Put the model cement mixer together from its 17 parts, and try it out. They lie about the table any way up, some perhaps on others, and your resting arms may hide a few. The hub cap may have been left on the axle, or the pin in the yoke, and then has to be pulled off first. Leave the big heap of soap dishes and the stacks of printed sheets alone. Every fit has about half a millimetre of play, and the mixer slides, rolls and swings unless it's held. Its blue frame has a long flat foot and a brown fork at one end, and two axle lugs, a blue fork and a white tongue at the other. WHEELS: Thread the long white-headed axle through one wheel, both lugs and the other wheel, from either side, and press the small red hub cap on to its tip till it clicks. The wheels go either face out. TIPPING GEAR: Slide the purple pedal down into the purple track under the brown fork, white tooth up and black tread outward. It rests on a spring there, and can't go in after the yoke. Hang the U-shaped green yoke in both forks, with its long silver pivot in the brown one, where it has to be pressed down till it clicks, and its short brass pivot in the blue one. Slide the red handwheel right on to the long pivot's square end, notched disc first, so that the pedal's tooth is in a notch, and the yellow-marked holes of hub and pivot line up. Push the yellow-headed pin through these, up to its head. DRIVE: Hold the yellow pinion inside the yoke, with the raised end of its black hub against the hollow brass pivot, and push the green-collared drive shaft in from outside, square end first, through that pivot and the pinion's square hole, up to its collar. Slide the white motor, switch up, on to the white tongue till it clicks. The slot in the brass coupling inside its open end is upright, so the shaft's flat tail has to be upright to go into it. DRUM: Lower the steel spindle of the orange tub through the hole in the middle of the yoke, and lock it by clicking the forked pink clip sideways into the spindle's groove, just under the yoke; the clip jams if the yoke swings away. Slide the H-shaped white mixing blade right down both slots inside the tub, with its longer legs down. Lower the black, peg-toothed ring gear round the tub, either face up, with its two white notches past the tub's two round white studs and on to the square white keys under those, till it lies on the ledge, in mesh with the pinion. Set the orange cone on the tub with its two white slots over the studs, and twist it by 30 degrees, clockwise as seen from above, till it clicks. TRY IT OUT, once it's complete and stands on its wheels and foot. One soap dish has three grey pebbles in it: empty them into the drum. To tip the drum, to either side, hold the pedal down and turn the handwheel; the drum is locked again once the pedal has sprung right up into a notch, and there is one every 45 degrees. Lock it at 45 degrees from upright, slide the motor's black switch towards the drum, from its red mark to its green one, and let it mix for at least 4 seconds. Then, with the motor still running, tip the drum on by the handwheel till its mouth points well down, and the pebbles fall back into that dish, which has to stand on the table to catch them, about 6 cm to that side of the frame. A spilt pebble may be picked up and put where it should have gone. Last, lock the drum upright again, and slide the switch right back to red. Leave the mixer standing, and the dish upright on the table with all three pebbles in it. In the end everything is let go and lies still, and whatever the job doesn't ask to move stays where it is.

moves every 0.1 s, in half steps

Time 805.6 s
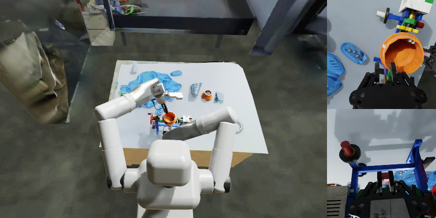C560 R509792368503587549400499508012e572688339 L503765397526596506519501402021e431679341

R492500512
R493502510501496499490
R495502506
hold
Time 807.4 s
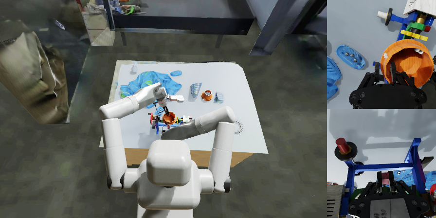C560 R508792370502587550400499506012e570688339 L505775398524597506522501402020e434684344

L503508500500500500495
L501506499500500500495
L501506499500500500495
L501504499500500500495
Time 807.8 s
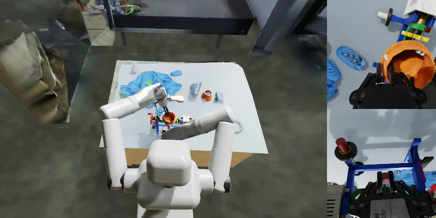C560 R508792370502587550400499506012e570688339 L505775398524597507522501402013e434685344

L501502499500500500495
L501502499500500500495
L501502499500500500495
L501502499500500500495
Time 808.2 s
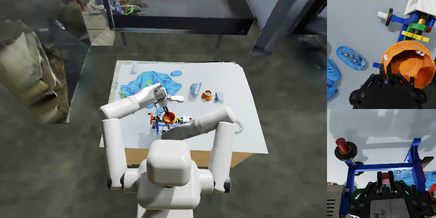C560 R508792370502587550400499506012e570688339 L505775398524597507522501402004e434685344

hold
hold
hold
L500502500499500499508
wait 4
R502498504501502501490
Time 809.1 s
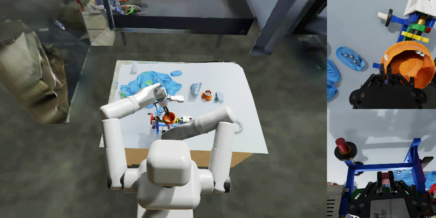C560 R508792370502587550400499506012e570688339 L506776398525597506522501402004e434685345

R500498508
R502500513
R502500516
R503500514
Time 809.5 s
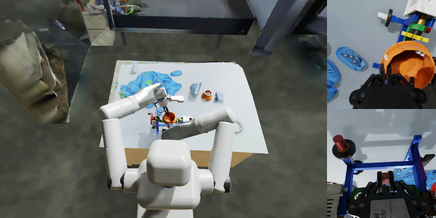C560 R508792372502586550400499506012e570688339 L506776398525597506522501402004e434685345

R503498514
R502500510
R502500510
R502500513
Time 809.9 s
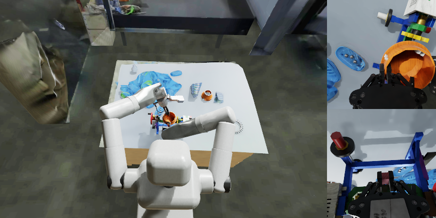C560 R508792374502586550400499506012e571688339 L506776398525597506522501402004e434685345

R502500510
R502498504
hold
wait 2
R502500507
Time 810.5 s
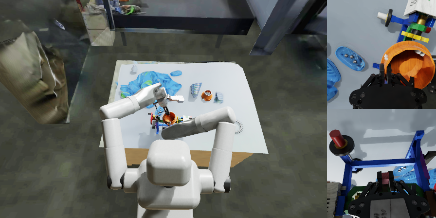C560 R508792375502586550400499506012e571688339 L506776398525597506522501402004e434685345

R500500511
R502500510
R502500510
R500498511
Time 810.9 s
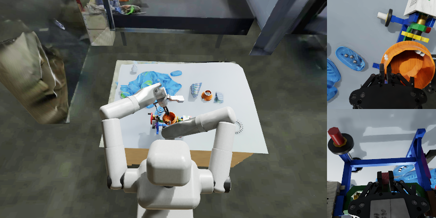C560 R508792377502586550400499506012e571688339 L506776398525597506522500402004e434685345

R500498514
R500500514
R500500511
R500500506
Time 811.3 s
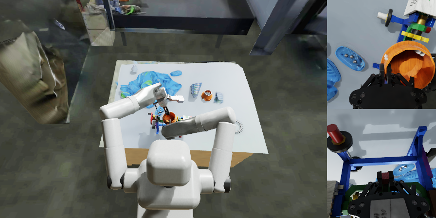C560 R508792378502587550400499506012e571688339 L506776398525597506522500402004e434685345

R500498503
R500498503
R500498503
R502498504
R502498504
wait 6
R499498501501500501514 L500498500500500500514
R500496500501500501510 L500496500500500500510
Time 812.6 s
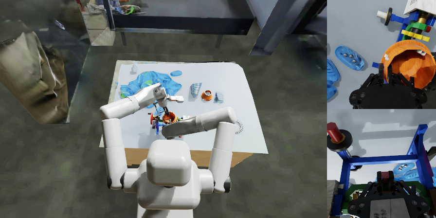C560 R509791379502586551400498507017e571688339 L505776398525597506522500403011e434685345

R498498496500500500508 L501492501503500500506
R497502492 L504490504
R497502492 L507490504
R497502492 L507488504
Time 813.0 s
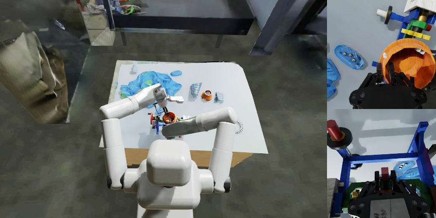C560 R509791380502586552400498507021e572688339 L505776397524597506522500403014e434685344

R497504492 L507488504
R497504492 L506488505
R497504492 L506490505
R497504492 L506490505
R497504492 L506490505
R497504492 L507490507
R498504493 L509490505
R498504493 L507490504
R498502496 L506492503
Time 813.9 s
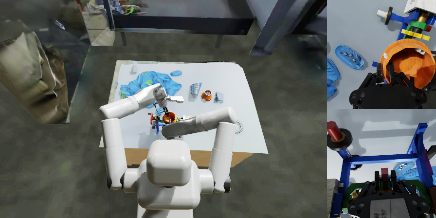C560 R508791379502586551400498507021e572688339 L505776397524597506522501403014e433685344

L506492503
L506492503
L504492504
L506494503
L504496501
L504496501
L504496501
L503496503
hold
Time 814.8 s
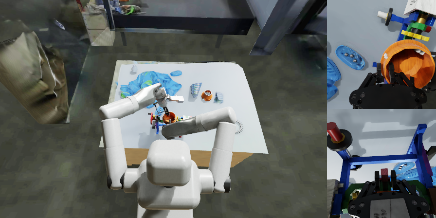C560 R508791379502586551400498507021e571688339 L505775398525597507522501403014e433684344

hold
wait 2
L494474497
L487450496
L479434499503494497500
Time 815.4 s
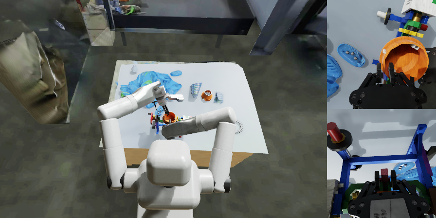C560 R508791379502586551400498507021e571688339 L504769397525597507523501403014e431682342

L474432498505488491500
L456448497510482487526
L436464495511476483526
L452484493507482487518
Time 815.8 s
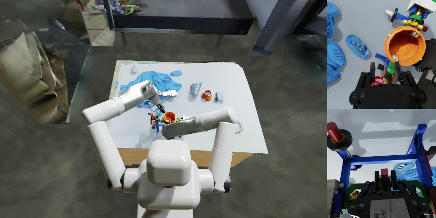C560 R508791379502586551400498507021e571688339 L495760397532593516535504407038e416679336

L450490492507486490500
L439492489507486490500
L425490492507482487500e419506446
L426494491507484487500e425510446
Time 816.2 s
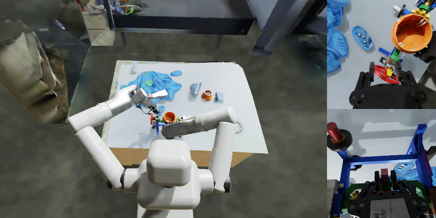C560 R508791379502586551400498507021e571688339 L484758395537590525545506411039e402681328

L423498491507484490500
L423500491507484490500
L423500491507486490500
L423502491505486491500
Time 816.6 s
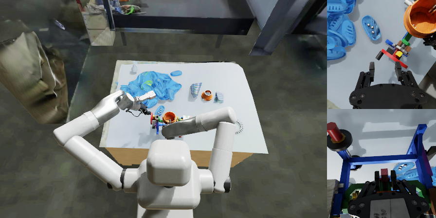C560 R508791379502586551400498507021e571688339 L469758394540585533554507416039e389686316

L426502491504484490500
L426502491505484489500
L423504491507484490500
L426504491507486490500
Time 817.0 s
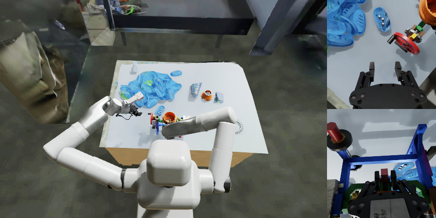C560 R508791379502586551400498507021e571688339 L454758392542581541563507423039e379694303

L428504489505486489500e463562429
L426506491507484487500e468566426
L429508491507482487500
L459506491503488491500
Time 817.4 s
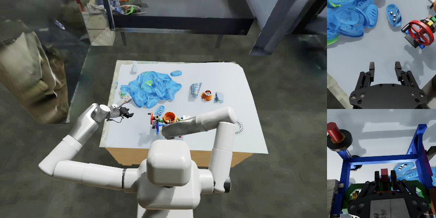C560 R508791379502586551400498507021e571688339 L440759391543576549571505430039e373704290

L466504493503490491500
L462502494505488491500
L456506494505486491500
L466504495504490493500
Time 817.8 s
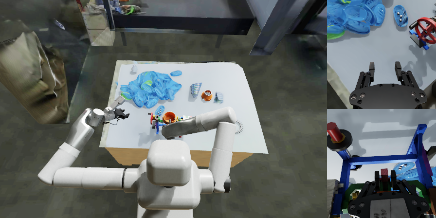C560 R508791379502586551400498507021e571688339 L433759390543572555576504435039e372710282

L473504497503492494500
L481502496501494496500
L484502496503492494500
L486502498505490491500
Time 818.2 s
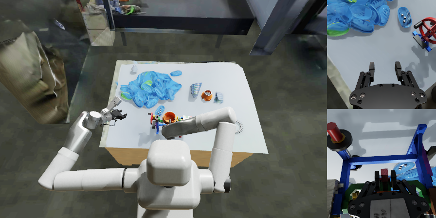C560 R508791379502586551400498507021e571688339 L429759390543569559580502440039e372714278

L484502499505488491500
L484506496504488493500
L486506495504488493500
L491506495503492494500
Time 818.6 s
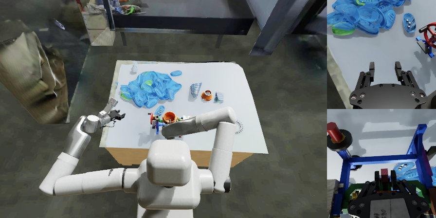C560 R508791379502586551400498507021e571688339 L426759390541564565584500446039e372717273

L497506497
L500504497
L499504499
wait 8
R500476486
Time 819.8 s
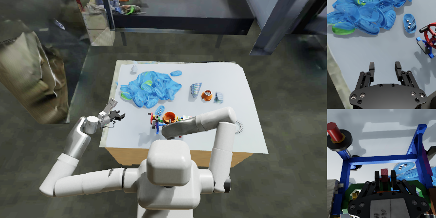C560 R508791378502586550400499507021e572687339 L426760390541564565585500447039e373718272

R499452472
R517436464
R539436462
R560462471497498500512
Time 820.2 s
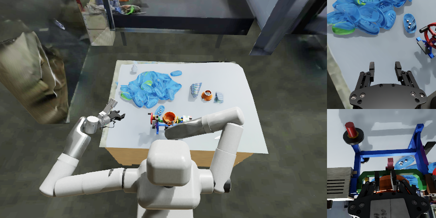C560 R513781370502587550400499506022e579681334 L426760390541564565585500447039e373718272

R569488482494494500512
R579502489493494499509
R554502493496498499500
R551504496493496499500
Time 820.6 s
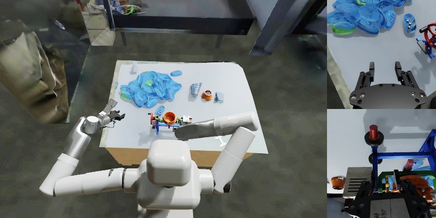C560 R525781368500589546400500501033e592679326 L426760390541564565585500447039e373718272

R561508491489490498500
R578510494486490498500
R551504496492494500500e561530464
R552506497493496499500e563542463
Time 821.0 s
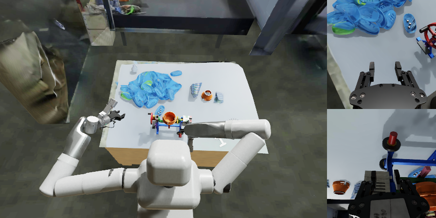C560 R537783366499592538400502493033e603682318 L426760390541564565585500447039e373718272

R558514491490492499500
R573516492487492499500
R552508497493498499500e546538460
R552508500494498500500e547548459
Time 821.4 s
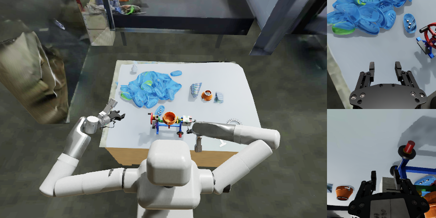C560 R548785364499595532401503487033e613688310 L426760390541564565585500447039e373718272

R556516493490492502500
R573520492487494499500
R549512497493498499500
R550510500494496500500e527540462
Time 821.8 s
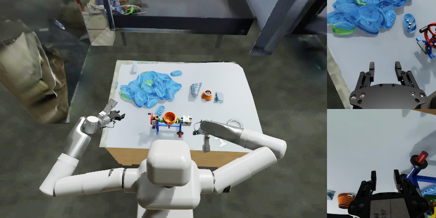C560 R559788363498597525402503481033e619694302 L426760390541564565585500447039e373718272

R562514495490492499500e530548457
R575522494487494499500
R547514497493496499500
R549514497493498499500
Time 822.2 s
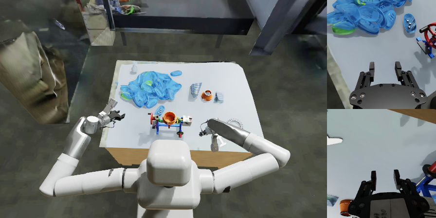C560 R570791361498598519403502475033e623700296 L426760390541564565585500447039e373718272

R562520493490492499500
R576524492489492498500
R549516494493498499500
R548518496492496500500
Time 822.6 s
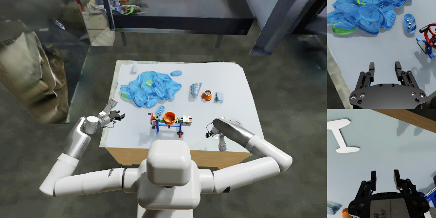C560 R582795360498599512405502469033e625703292 L426760390541564565585500447039e373718272

R561522494487490499500
R575526494487492496500
R548516496491496497500
R545520493493498499500
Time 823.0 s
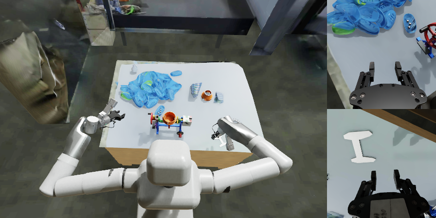C560 R593799359499600505407501463033e625705291 L426760390541564565585500447039e373718272

R554524496493494499500
R559528493493496499500
R549524491493498499500
R537522493
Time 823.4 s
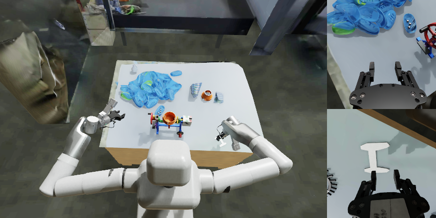C560 R602803358500600500409500460033e625705291 L426760390541564565585500447039e373718272

R527520498
R520520499
R518516498
R514514497
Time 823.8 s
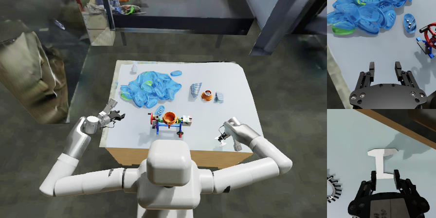C560 R606807358500600500409500460033e625706291 L426760390541564565585500447039e373718272

R513512498
R513512498
R513510498
R510510498
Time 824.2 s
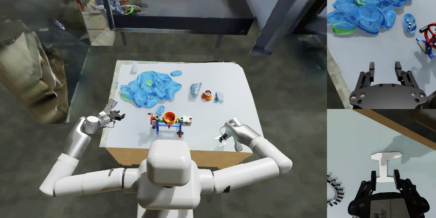C560 R608809357500600500408500460033e625706291 L426760390541564565585500447039e373718272

R507506498
R504504498
hold
hold
R503514500500500500493
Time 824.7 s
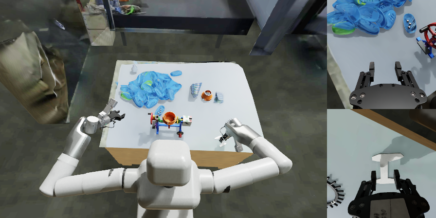C560 R609810357500600500408500460032e625706291 L426760390541564565585500447039e373718272

R503524500500500500493
R503526497500500500495
R503522497
R503518497
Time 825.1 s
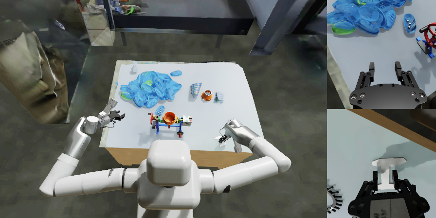C560 R609814357500600500409500460027e625707293 L426760390541564565585500447039e373718272

R501516499
R501514499
R501512499
R501512499
